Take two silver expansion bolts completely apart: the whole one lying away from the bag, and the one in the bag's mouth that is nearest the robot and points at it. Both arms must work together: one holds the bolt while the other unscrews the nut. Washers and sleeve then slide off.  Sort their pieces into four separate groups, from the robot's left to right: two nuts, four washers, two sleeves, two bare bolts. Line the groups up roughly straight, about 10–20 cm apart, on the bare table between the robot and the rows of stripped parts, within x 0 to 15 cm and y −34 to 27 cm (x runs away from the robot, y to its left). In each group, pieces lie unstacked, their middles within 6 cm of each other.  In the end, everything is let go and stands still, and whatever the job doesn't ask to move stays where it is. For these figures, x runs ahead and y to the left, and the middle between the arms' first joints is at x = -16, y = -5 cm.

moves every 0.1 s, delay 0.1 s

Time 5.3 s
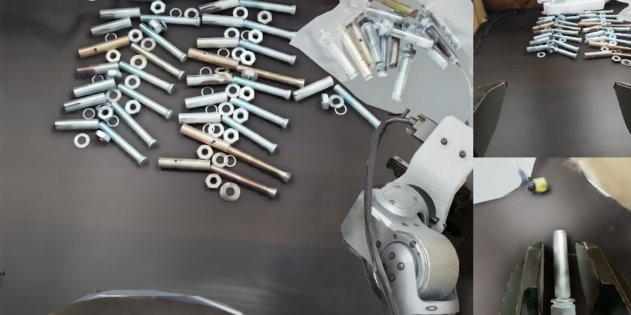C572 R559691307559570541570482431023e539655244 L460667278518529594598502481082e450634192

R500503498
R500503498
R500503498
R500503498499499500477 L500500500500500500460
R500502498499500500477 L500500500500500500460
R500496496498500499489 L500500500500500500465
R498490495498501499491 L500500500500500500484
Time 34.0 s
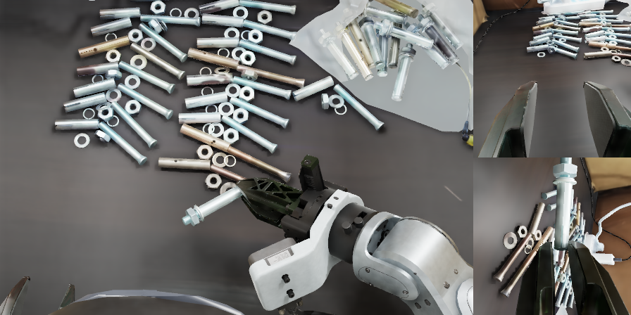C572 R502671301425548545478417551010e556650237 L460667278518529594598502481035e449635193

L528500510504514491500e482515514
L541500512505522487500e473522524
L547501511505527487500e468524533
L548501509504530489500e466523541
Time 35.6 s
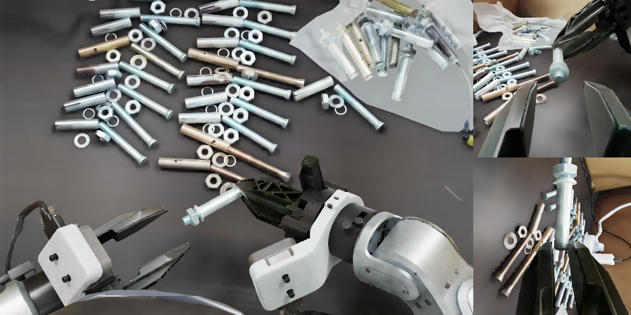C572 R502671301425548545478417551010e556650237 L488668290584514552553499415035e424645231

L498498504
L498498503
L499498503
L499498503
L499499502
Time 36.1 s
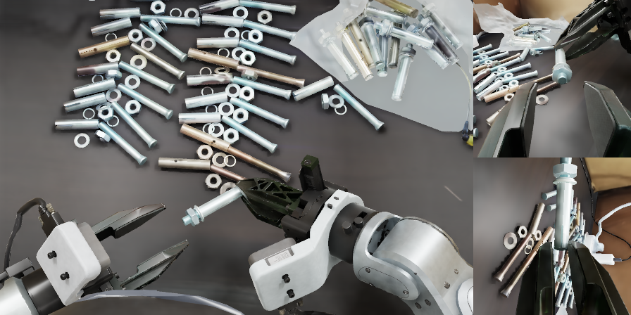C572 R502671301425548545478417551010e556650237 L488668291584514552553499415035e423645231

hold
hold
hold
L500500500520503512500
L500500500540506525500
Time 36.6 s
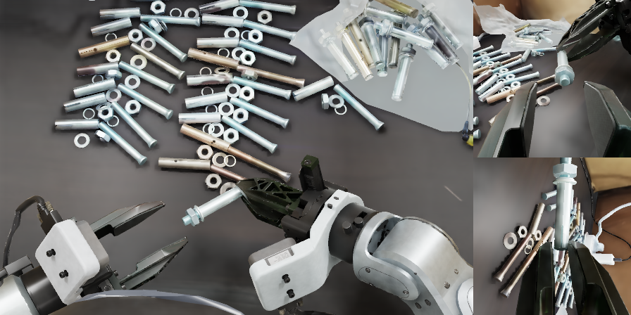C572 R502671301425548545478417551010e556650237 L488668291584514553553502415035e423645232

L501500499556509534500
L502500498559511536500
L502500497560511536500
L502500497560511536500
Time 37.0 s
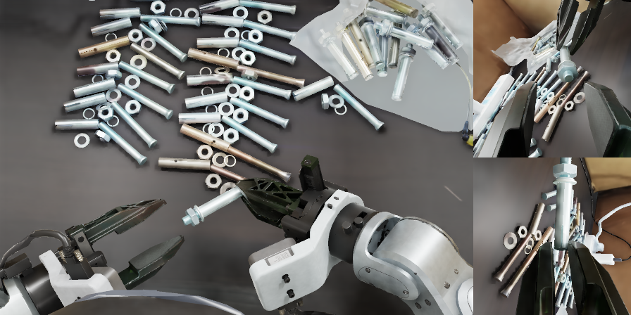C572 R502671301425548545478417551010e556650237 L487668292583515554532566432035e423645232

L501501498560511536500
L501500498560511536500
L501499499561511536500
L501499499561511536500
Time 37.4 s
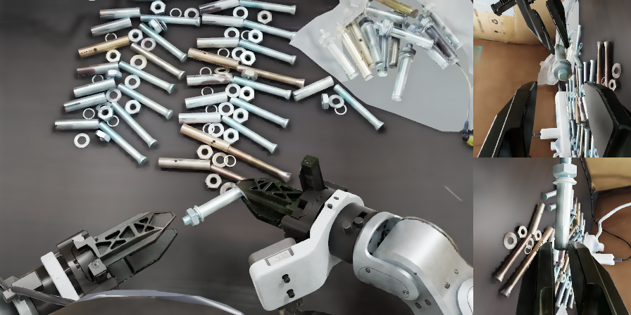C572 R502671301425548545478417551010e556650237 L487668291584514553489599491035e423645233

L504500500545509527500
L508501500530506517500
L508501499514504507500
L509501499509503504500
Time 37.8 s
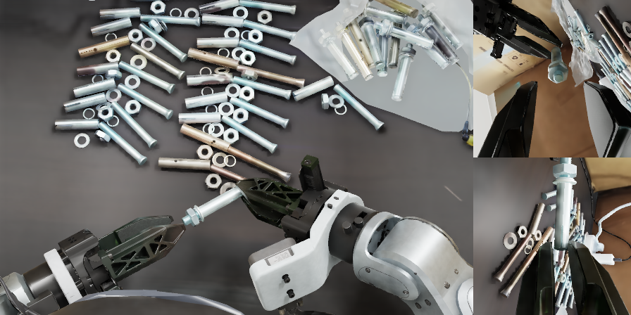C572 R502671301425548545478417551010e556650237 L488668292584515552461583539035e424646233

L508502500507502504500
L507502501505501503500
L507502501504501503500
L507502502504501502500e500500509
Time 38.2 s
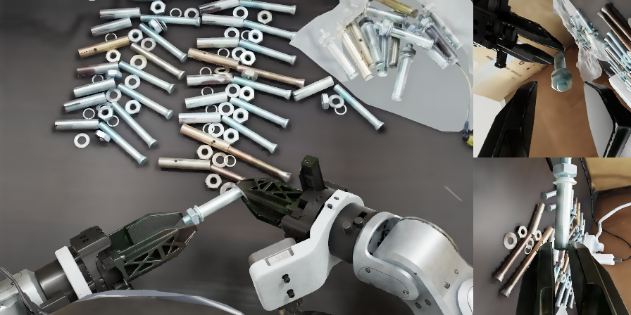C572 R502671301425548545478417551010e556650237 L490669292584514552458578546035e425647234

L506502501503501502500e499498509
L504503499
L502502498
hold
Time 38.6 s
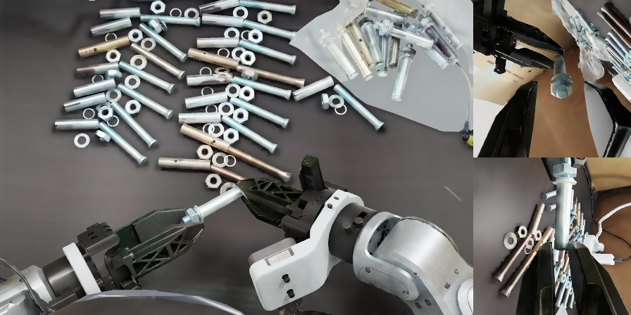C572 R502671301425548545478417551010e556650237 L492669293584515552457576549035e424647236

hold
hold
L500499500501501500486
L499499502501500500486
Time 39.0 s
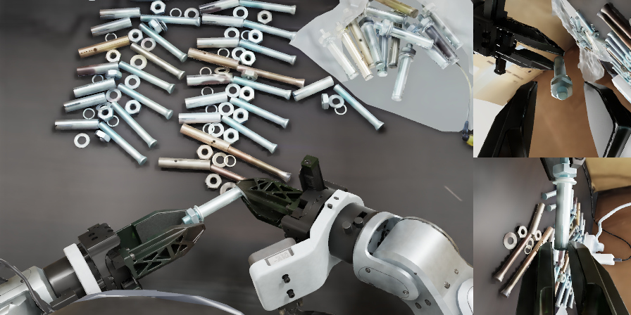C572 R502671301425548545478417551010e556650237 L492669293584515552457576549032e424647236

L499499501500500500479
L500499501500500499486
L500499501500500500493
L500500501500500500494
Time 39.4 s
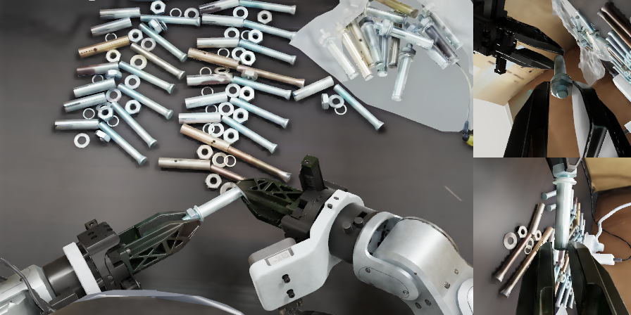C572 R502671301425548545478417551010e556650237 L492669293585514551457576549016e424647236

L500500501500500500494
L498499500493499495490
L496499498485497491490
L496499498468495481490
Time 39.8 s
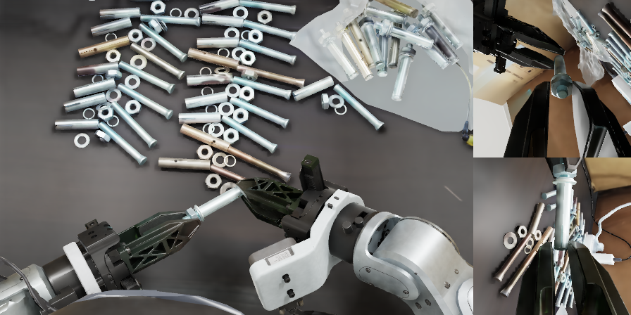C572 R502671301425548545478417551010e556650237 L492669293585514551459579546015e424647236

L497500500456493474490
R501501501 L498501500447491469490
R501501501 L499501500445490468490
R501501501 L499500500444490468490
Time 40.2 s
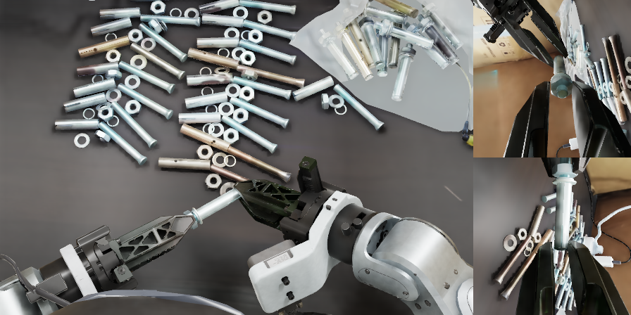C572 R502671300425548545477417551010e556650237 L491669292585514551485599499015e424646236

L499500500444491467490e500500500
L498500500444491467490e500500499
L499501500444490467490
L499501500443490467490
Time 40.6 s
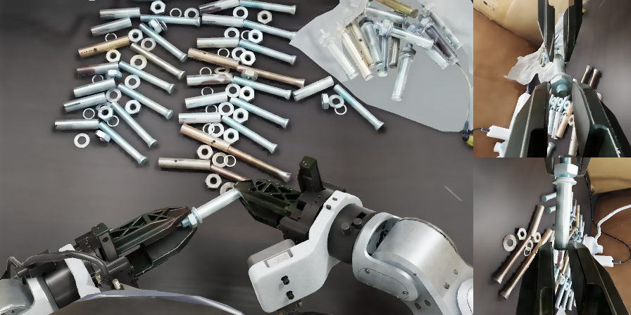C572 R502671300425548545477417551010e556650237 L491669292585514551523576440015e425647236

L499501500443490467490
L499501499443490467490
L500501499443490467490
L500501499443490467490
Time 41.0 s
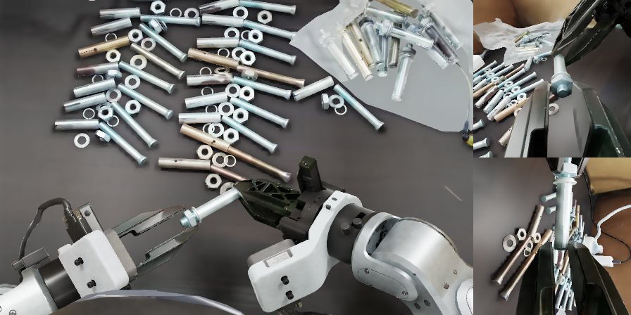C572 R502671300425548545478417551010e555650237 L491669293585514551550511414015e425647234

L500500499443491468490
L500500499444491467490
L500499498444491467490
L500499499463494478490
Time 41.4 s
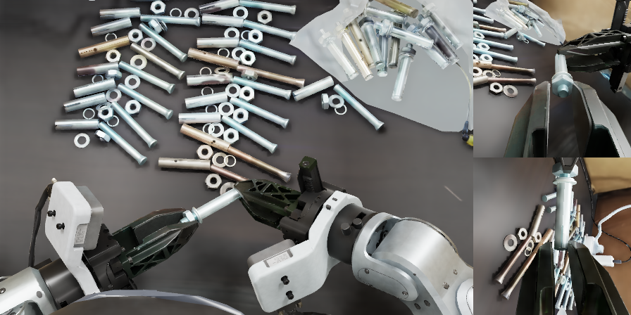C572 R502671300425548545477417551010e555650237 L491669293584514552549439438015e425647234

L500499499482498490490
L500499499496500497490
hold
L502500500505501503521
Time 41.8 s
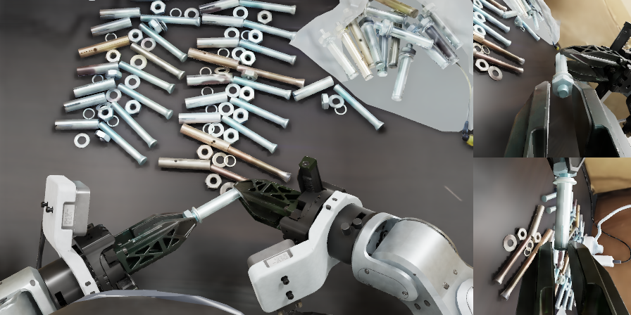C572 R502671300425548545478417551010e555650237 L491669293584515552541420456015e425647234

L503501501510502506521
L502501501530505517509
R496499497 L502500501546507526500
R496499498 L501500500558509533500
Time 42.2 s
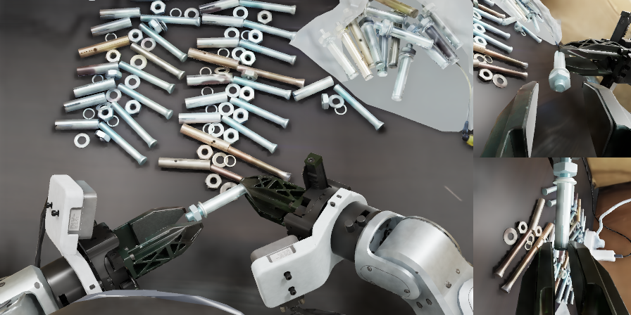C572 R503671301426549546478417552010e556650237 L491669293584515552548435441031e425647234

R496499498 L501500499560510535500
R497499499 L502500498561511535500
R498499499 L502500498561511535500
R498499499 L502499498561511535500
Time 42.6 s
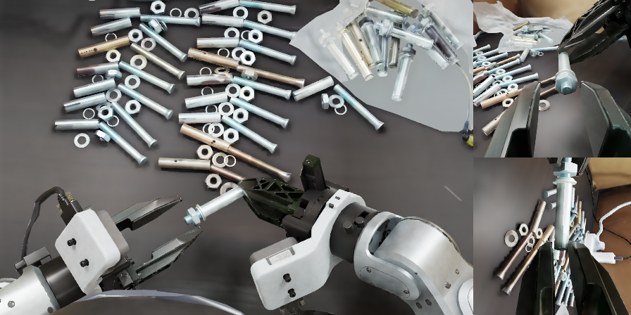C572 R503672301426549546477417552010e556650237 L491669294584515553552510415030e425648234

R498499500 L503499496560511535500
L502500496560512536500
L501500498561511536500
L501500499561511536500
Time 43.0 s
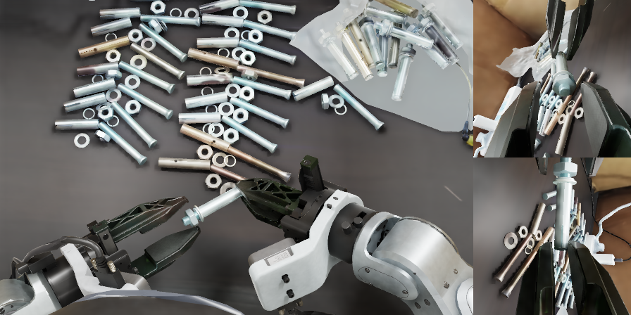C572 R502671301425549545477417551010e555650237 L491669293584514553522579443030e425647236

L501499499561511536500
L501497500561511536500
L501497500562511535500
L501497499548509527490
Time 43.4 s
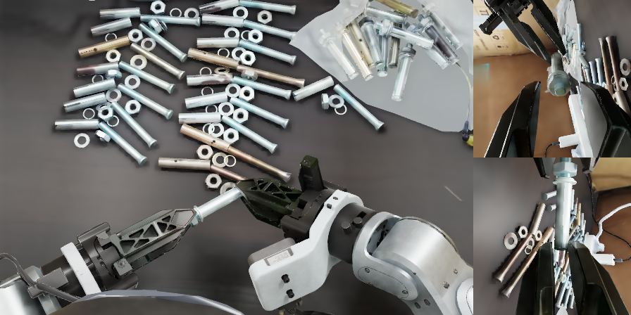C572 R502671301425549545477417551010e555650237 L491669294584515552478597508030e424646237

L502499497534507520490
L502499497512504507483
L502499497498501498488
L499500497486499492493
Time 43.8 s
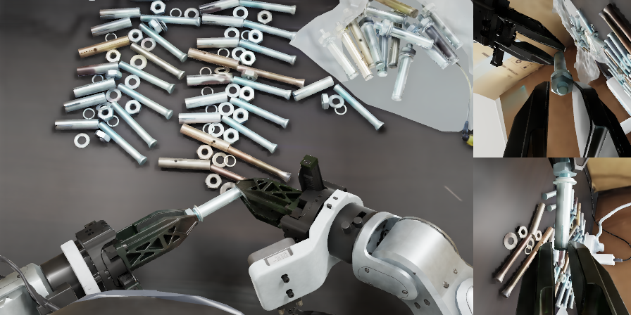C572 R502671301425548545478417551010e555650237 L491669294584514552460582542016e424646236

L497500496481498489494
L498500496466495480494
R502500501 L499500497452493472490
R502500501 L500500498442491466490
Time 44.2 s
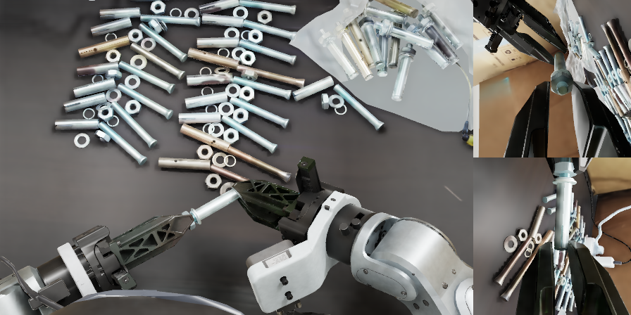C572 R501671300424548544477417551010e555650237 L491669293584515552474595516015e424646236

R502500501 L501500498440491464490
R502500502 L501499498440490463490
R502500501 L501499498440490463490
R502501501 L501499498440490463490
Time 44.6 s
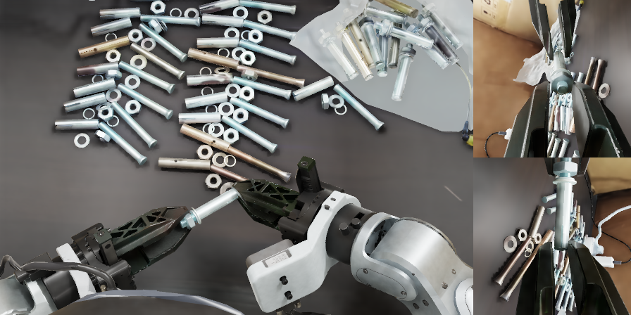C572 R501671300424548545477417551010e555650237 L491669293584515552516585450015e424647236

R502501501 L501499498439490463490
R502501501 L501499499439490463490
R502501500 L501499499439490464490
R502501500 L501499499439490464490
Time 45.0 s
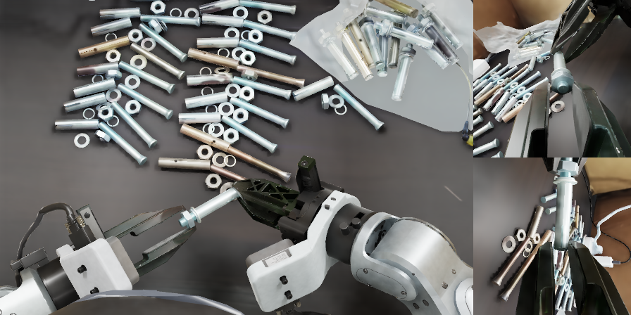C572 R501671300424548545478417551010e555650238 L491669293584515551549519415015e425647234

L500499498439490464490
L500498499440490464490
L500498499440490465490
L499499500460493477490
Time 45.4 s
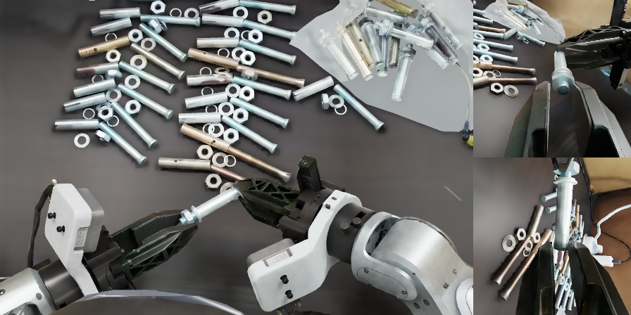C572 R502671300425548545478417551011e555650238 L491669292585514551549440436015e425647234

L499499500481496489490
L499499501496499497490
hold
L500500502505500503521
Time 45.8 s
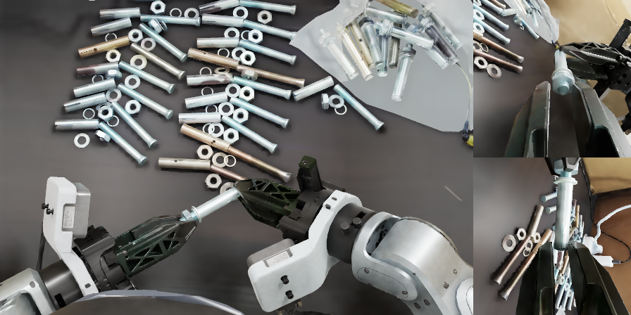C572 R502671300425548545478417551010e555650237 L491669292585515551540420456015e425647234

L502500503510501506521
L502500502530504518509
R494499497 L502500500546508527500
R494499497 L502499499558510533500
